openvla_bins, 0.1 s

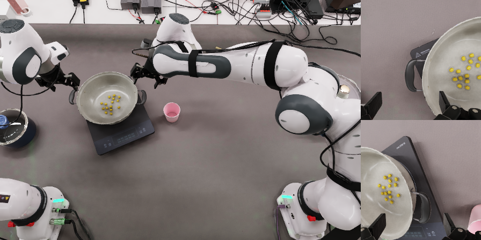R -154 -150 989, -43 50 75, 90 16 41, 89. L -477 -126 959, -2 39 92, 100 -2 3, 88. Camera 1036, 2 -39 -92

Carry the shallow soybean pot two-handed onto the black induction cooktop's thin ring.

128 128 128 128 128 128 255 128 128 128 128 128 128 255
